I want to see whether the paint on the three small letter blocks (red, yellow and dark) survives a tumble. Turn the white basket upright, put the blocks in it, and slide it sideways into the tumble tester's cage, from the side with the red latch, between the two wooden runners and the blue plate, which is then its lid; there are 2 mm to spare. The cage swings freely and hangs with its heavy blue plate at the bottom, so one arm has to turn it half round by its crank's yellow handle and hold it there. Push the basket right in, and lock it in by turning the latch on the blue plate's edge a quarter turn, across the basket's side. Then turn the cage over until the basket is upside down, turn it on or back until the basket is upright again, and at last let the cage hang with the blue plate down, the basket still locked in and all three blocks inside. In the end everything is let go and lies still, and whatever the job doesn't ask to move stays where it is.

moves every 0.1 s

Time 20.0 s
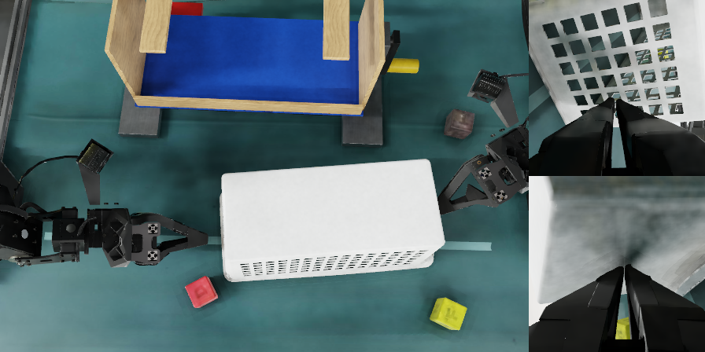C573 R553656283422546458533588535000 L484657275593534510536409478000

L505499503
L509499505
L507500505
R501501501 L507500506
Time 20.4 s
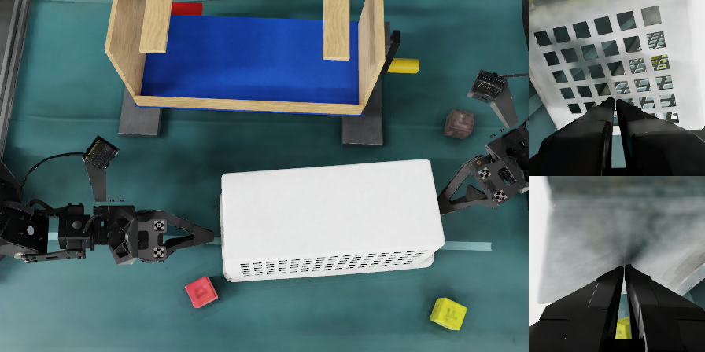C573 R553656283422547457533588535000 L486656276594534509535409477000

R503501502 L507500505
R503501503500501501500 L508501506
R503501503 L505501505
R500500503 L505502504
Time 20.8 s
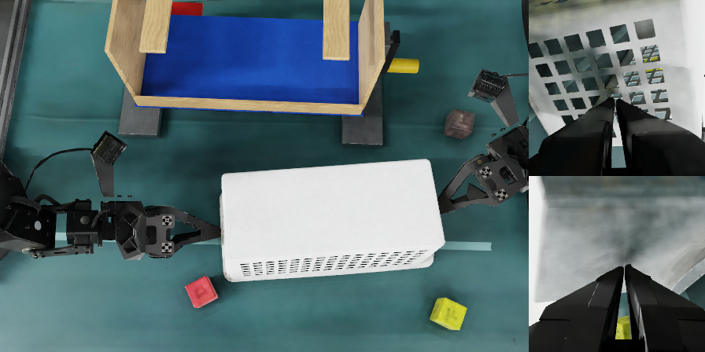C573 R554656283422546458533588535000 L489656277594533509535409477000

R499500501 L506503502
R497499500 L506503502
R496499500 L506502502
R497500500 L504503502
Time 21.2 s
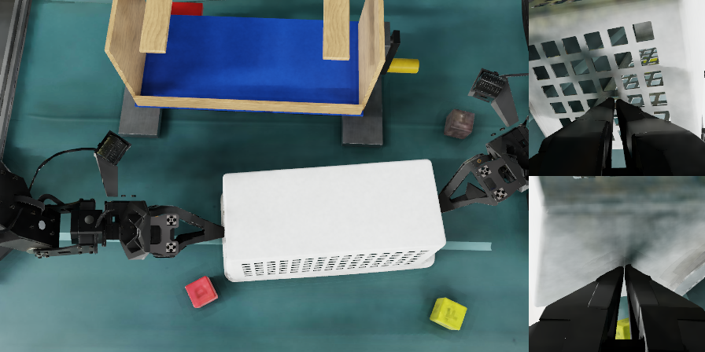C573 R553656284422546458533588534000 L490656277594533509535409477000

R497500500 L504503502
R497500500 L504503502
R497500500 L504503502
R497500500 L504503502
R497500500 L504503502
R497500500 L504503502
R497500500 L504503502
R497500500 L504503502
R497500500 L504503502
R497500500 L504503502
R497500500 L504503502
R497500500 L504503502
R495488500501503501500 L504492503500500499500
R493477500501505502500 L504481503501500496500
R488463500502509506500 L499468505501501492500
R482455503503513509500 L494456508501502488500
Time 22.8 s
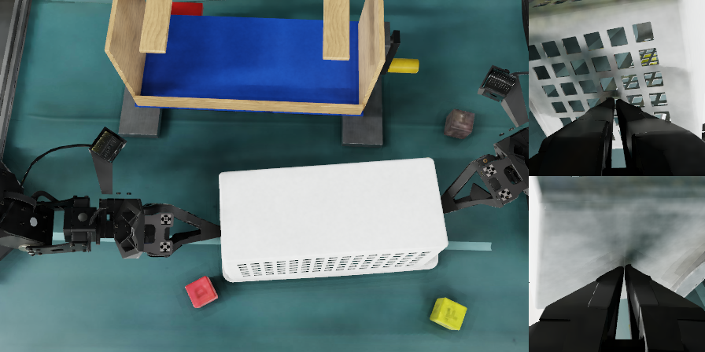C573 R552650283419546464536588532000 L488651276595531507532408476000

R478459503503514512500 L490457510500502486500
R476463503502514514500 L488463513500501486500
R475470505500514515500 L487469513500502487500
R475474505500514515500 L487474512500502488500
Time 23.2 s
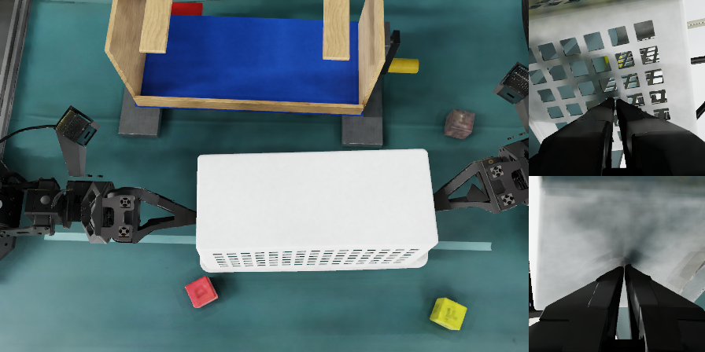C573 R546642282410537478530591530000 L482641279598520504520405474000

R475478506500514515500 L488480512500502489500
R476480506499513516500 L488482509499502489500
R477483506498513516500 L490484508499502489500
R479484507498512516500 L492487506500502491500
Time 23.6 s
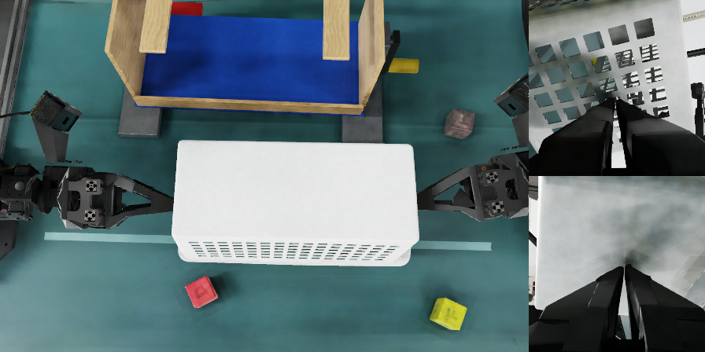C573 R541639283403524490521594527000 L477637282600510500509404474000

R482485506499509513500 L495491506500501493500
R484486505500507513500 L496494506499500494500
R484486504501507513500 L497496507499500495500
R484487503501506514500 L496497506499500495500
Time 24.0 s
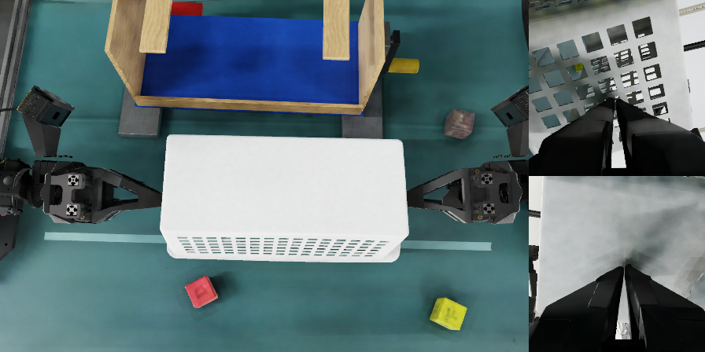C573 R538638284401515500514596525000 L474635283600504498503404473000

R486486502501504511500 L498498505499500496500
R486485501502504512500 L499497505499500496500
R485486500503504513500 L497499506499500497500
R486487499514502511500 L498500505511500498500
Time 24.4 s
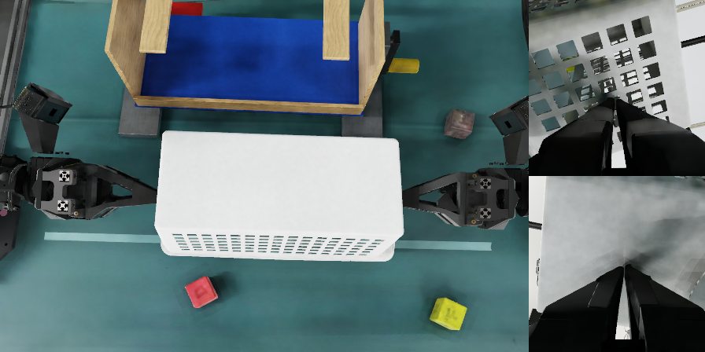C573 R537638285400507505508596527000 L473634283600499496498404472000

R487486500526501508500 L500500504523499498500
R489486501542500504500 L501501503541498498500
R489486499553499503500 L501501503552498498500
R489486498558499502500 L501501502557499498500
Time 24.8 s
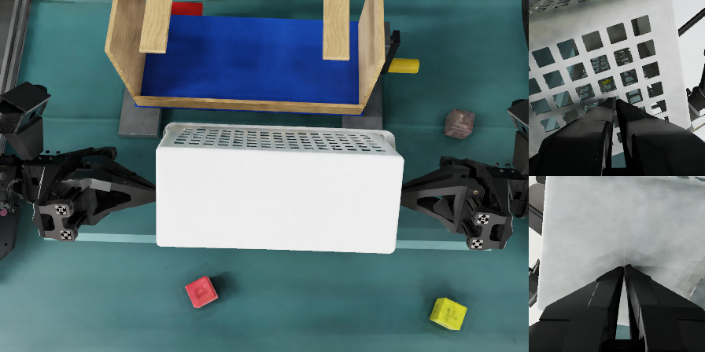C573 R536638286400505508509567574000 L472635284600498497496433426000

R489486496559498502500 L501501502557499498500
R489488495559498501500 L502501502558498498500
R489488495558498501500 L502501501558498498500
R489488495558498501500 L502500501558499498500
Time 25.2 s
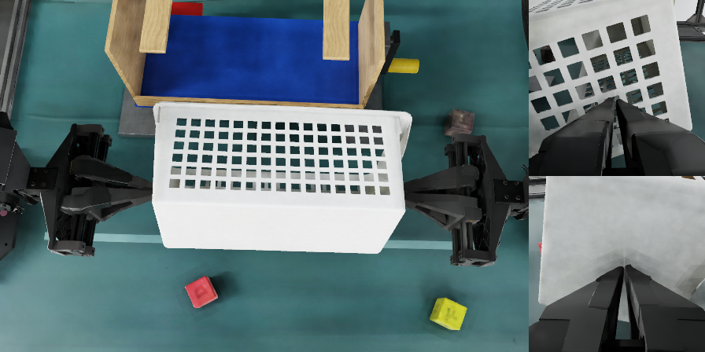C573 R536637285401505509509495599000 L472636285600497496496505400000

R489488495558498501500 L502500501557499498500
R489488495558498501500 L502500501557499498500
R489488495558498501500 L502500501557499498500
R489488495558498501500 L502501501557499498500
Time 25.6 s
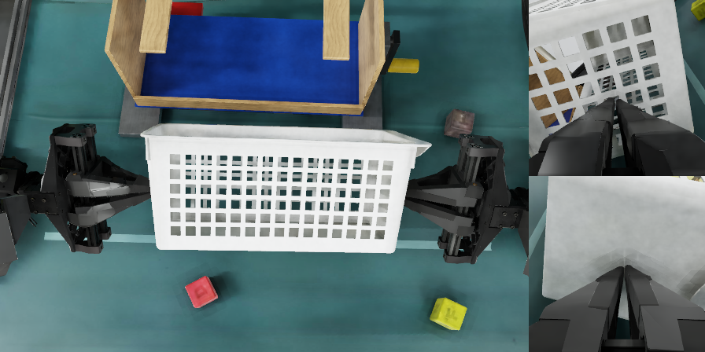C573 R536638284400504509503426567000 L472635285600498494498574433000

R489488495557498501500 L503501501557499498500
R489488496557498501500 L503500501556499498500
R490488497557498501500 L502500501556499498500
R489488498547498502500 L503500501546499499500
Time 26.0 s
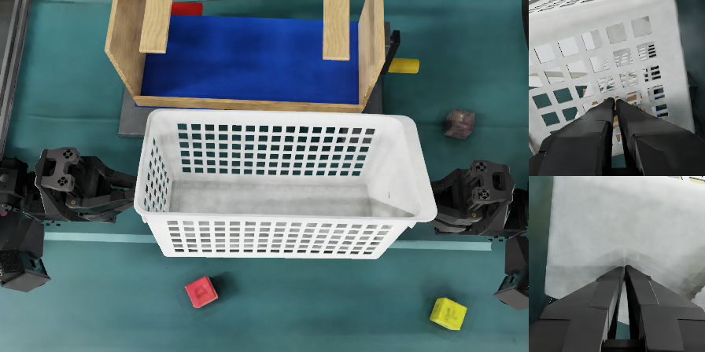C573 R536638283400503507496400498000 L472635286600499494501600502000

R490489500537499503500 L502501501537499499500
R490488501520500504500 L502501501519500500500
R490488502507500505500 L503501501506500500500
R490488502500500505500 L503501501
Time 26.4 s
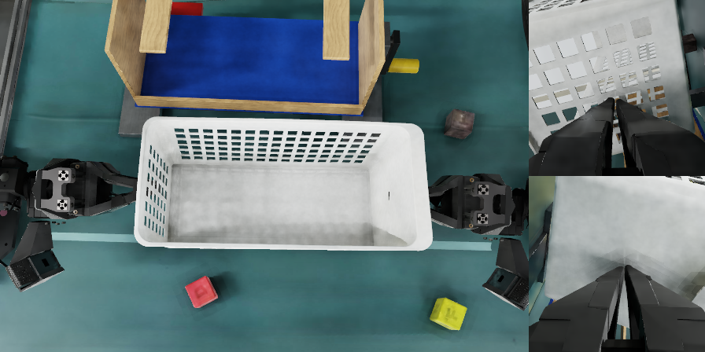C573 R536639283400504506495404473000 L472635286600500494502596527000

R490488502499500506500 L502501500
R491487502499500506500 L502501501
R490487502499500506500 L503500501
R490487501499500506500 L502501500
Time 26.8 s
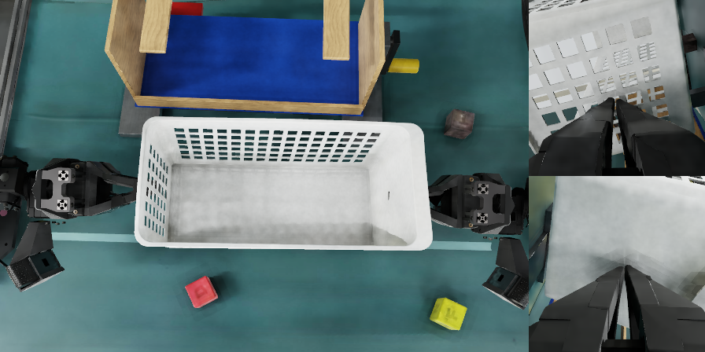C573 R536639283400504506495404473000 L472635286600500494502596527000

R490487501499500506500 L502501501
R490487501499500506500 L502501501
R491487502499501506500 L502501501
R491487502499501506500 L502501501
R490487501499500506500 L503501500
R490487500499500506500 L503501500
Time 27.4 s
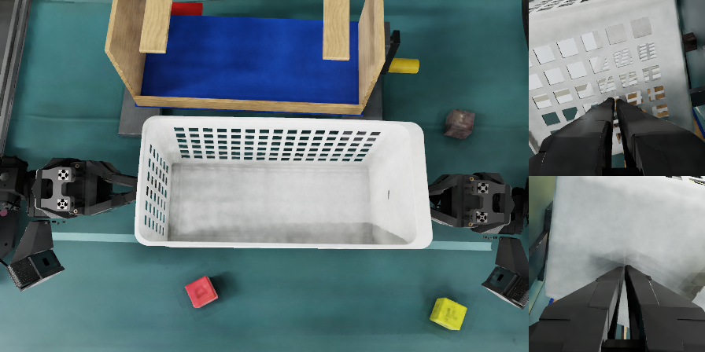C573 R536639283400504507495404473000 L472635286600500494502596527000

R490487500499500506500 L503501500
R491492500499500501500 L503506500498500504500
R491496500498500496500 L504511500498500509500
R493500500497500490500 L505517500498500513500
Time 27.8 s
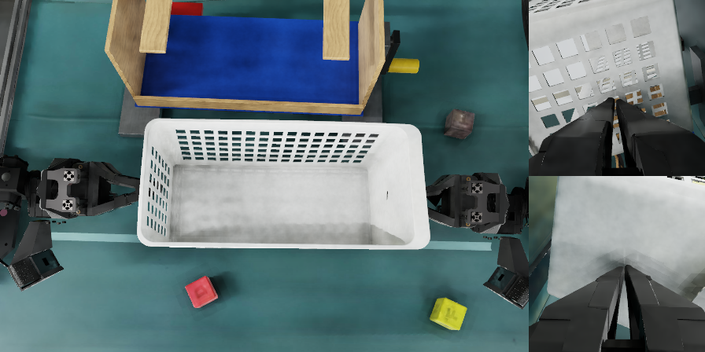C573 R536642283401512507487404474000 L472638286600507495495596528000

R495502499497499487500 L507522500498500516500
R497507499497499484500 L509525500497500517500
R498510500497500483500 L510526499497500517500
R496512501497501485500 L509526499498500515500
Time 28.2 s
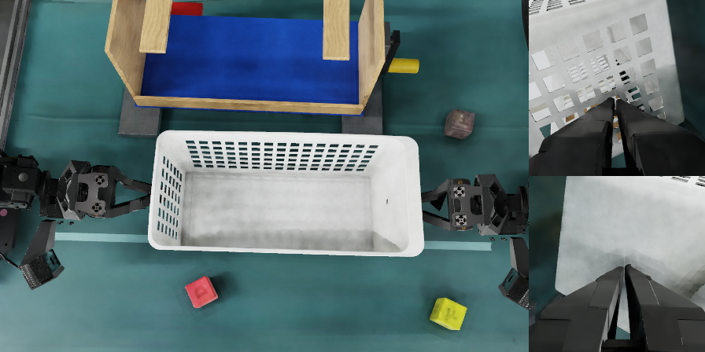C573 R538649282407536505464410476000 L473649287596529495474593527000

R495512502498501488500 L507524498498500513500
R493509502498501491500 L506520498498500510500
R492502503498501496500 L504515498498499507500
R492501503499501497500 L504512499497499506500
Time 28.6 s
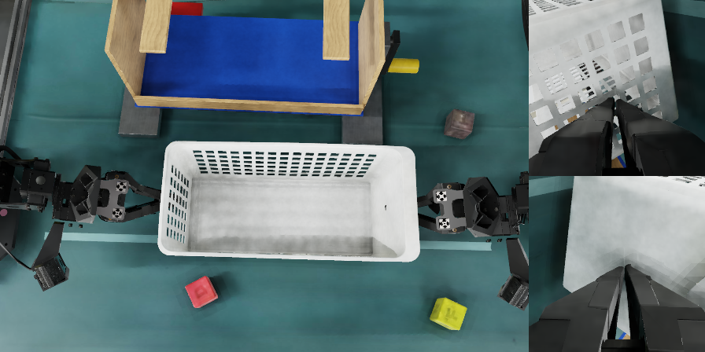C573 R539655282413549504451416477000 L474656287592540495463589528000

R491501503499502498500 L504510499498500505500
R491502503499501498500 L504510499498499504500
R492502502499501498500 L504508500498499503500
R492500502 L504505500498499502500
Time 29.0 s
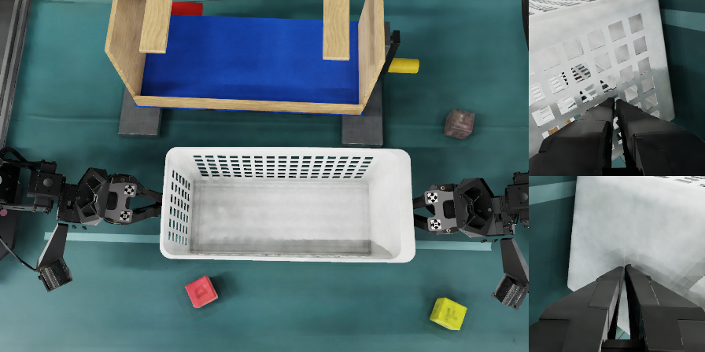C573 R540659282416554505446419477000 L474660286589545495458586527000

R491500502499501499500 L505504500498499502500
R492501503499501498500 L505506500498499503500
R492499502 L505504499
R491495502 L505501499
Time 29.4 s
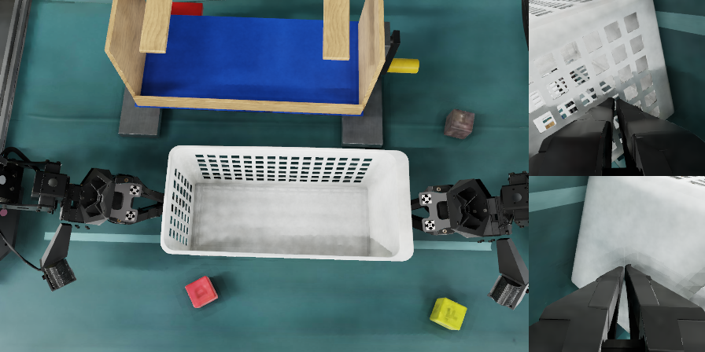C573 R540661282419558505442421478000 L474661287587548496454585527000

R490493502499501503500 L504500498
R490493502499501503500 L504499498
R490492503499501503500 L504500498
R490492502500501504500 L504499498
R490492502500501503500 L504499498
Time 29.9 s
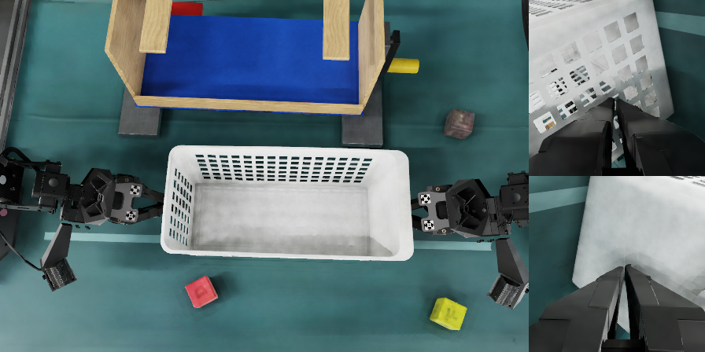C573 R540661282419558505442421478000 L474662287587548495454585527000

R490491502500501504500 L504499498
R490491502499501504500 L504500498
R490491501500501504500 L504499498
R490491501499501504500 L504500498
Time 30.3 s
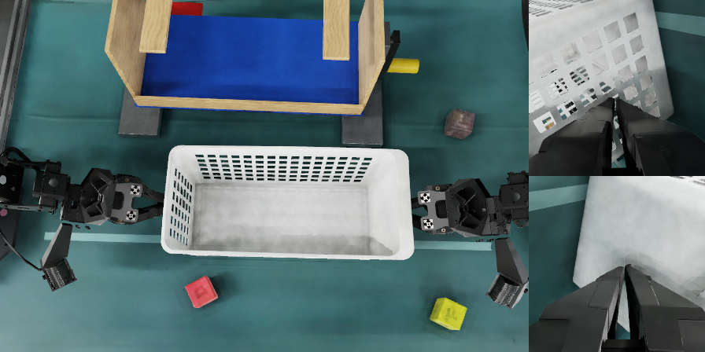C573 R540661283419558505442421479000 L474662287587548495454585527000

R490491501499500504500 L504499498
R490491501500500504500 L504499498
R490491501500500504500 L504499498
R490491501500500504500 L504499498
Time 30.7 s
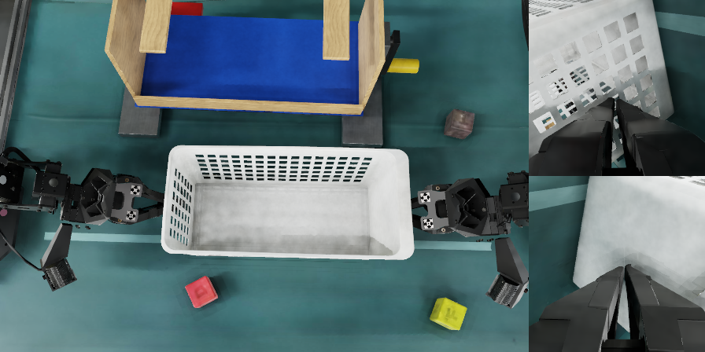C573 R540661283419558505442421479000 L474662287587548495454585527000

R505490501501500500514 L495498499500496503500
R520489502501500497505 L487497501501493507500
R527490514501504492508 L484497490497495510500
R529495526502508488505 L483500481492498513500
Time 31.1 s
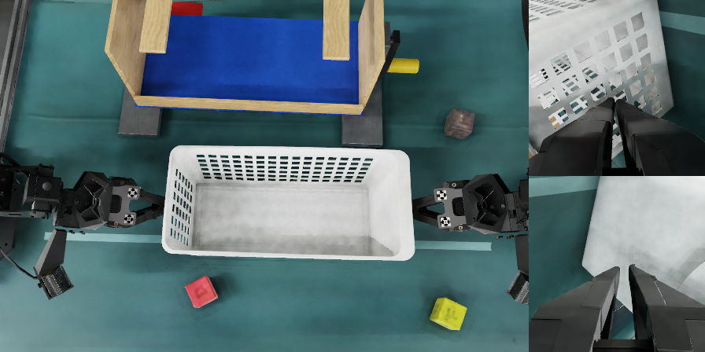C573 R546659285423564507437426477008 L472660285584554499448582524000

R523496528502509490506 L485503480491501512500
R522497529500510488511 L491499475491503514500
R523497531500511486510 L498492471491505516500
R515496525500509490505 L499493476493505512500
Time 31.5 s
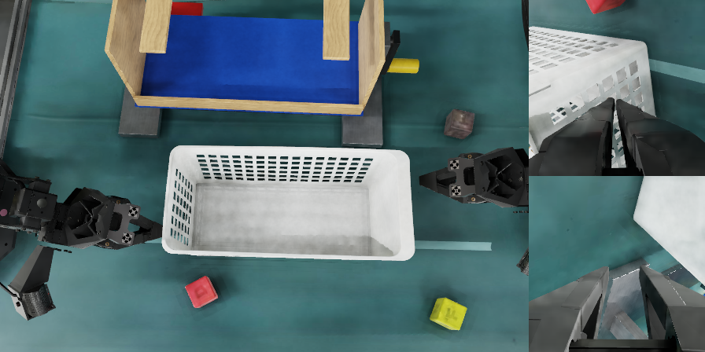C573 R556660294436575516423438484020 L469659275574567488436574518000

R512494525499509490509 L497484491500500513500
R513493526498510487509 L496479497503497514500
R510494521498508490505 L497480500504495512500
R509493521498508490508 L500476509508491508514
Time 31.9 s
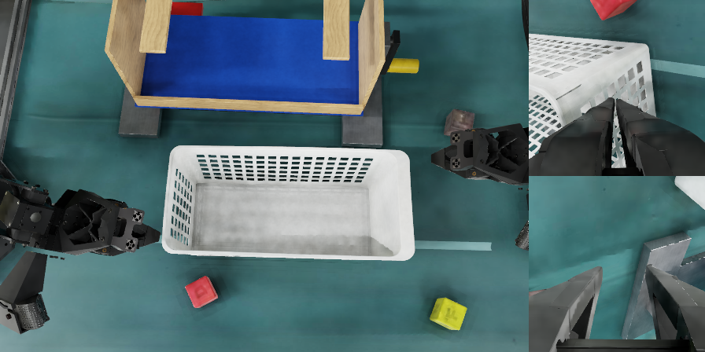C573 R561659301450584519414450493031 L467652275564577493425564517001

R510493522497508489507 L503470518511487507506
R508494520497508490500 L503475516509490504500
R509495521496508489507 L505473516508487503500
R511495522494508487507 L507469518508483503505
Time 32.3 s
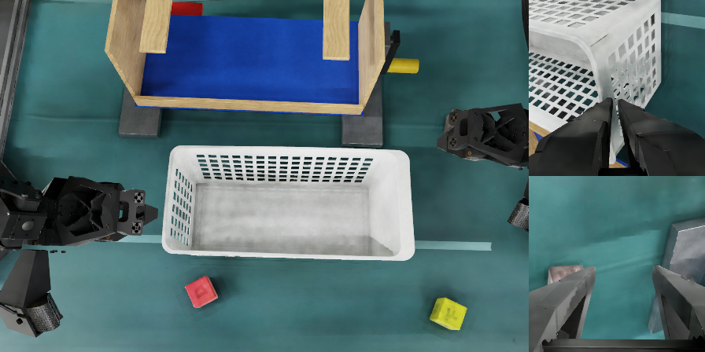C573 R566659306464592518407463502041 L468643281559580511419558511003

R508495519496507490500 L506475513506488502505
R509495519494508489506 L510478506505487503509
R510495520493507487506 L515478502504483505508
R513494524490509485509 L521487489503482510515
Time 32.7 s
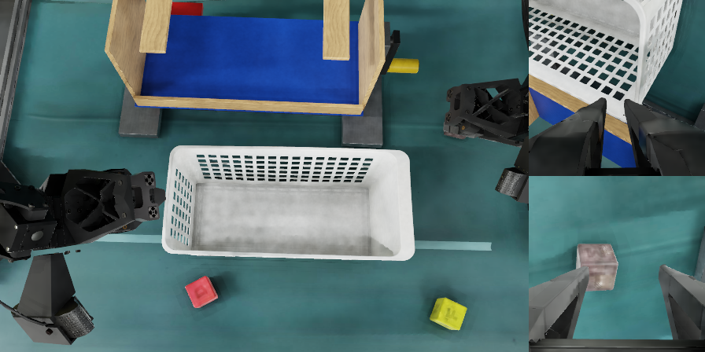C573 R570659312481597512403479512049 L472635283552582526416554499014

R514495524489509484506 L525498479502483514512
R508495518493506490500 L517502483500488511506
R506495514495505493500 L515506479500489511512
R506495514494505493500 L515509474501488512512
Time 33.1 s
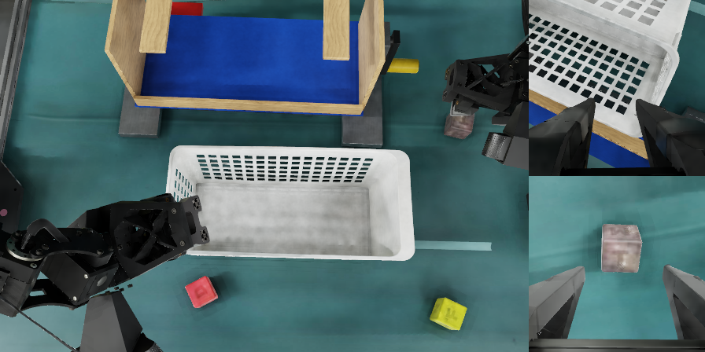C573 R574658316495600503402495520053 L478636277535588533410541486030

R505496512495504494500 L512507475501490510506
R503496509498503497500 L510509472501491511512
R499495506 L509511470502489512512
R499496506 L508511471502490511507
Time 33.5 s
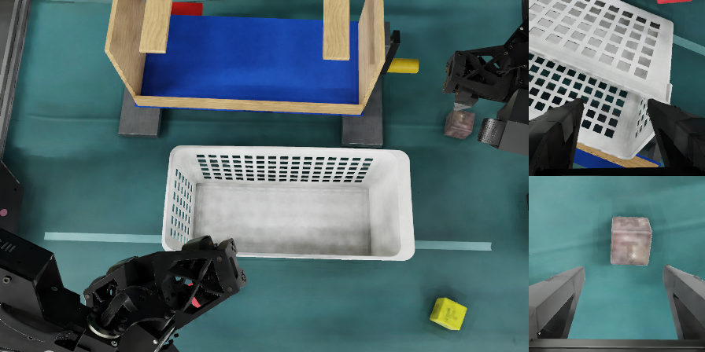C573 R576658318500600500403500523053 L481640267518591538407528477044

R499496505 L504514470502490512510
R499496505 L503517470503489513509
R499497504 L501516474503490511505
R500498502 L500516481503491510505
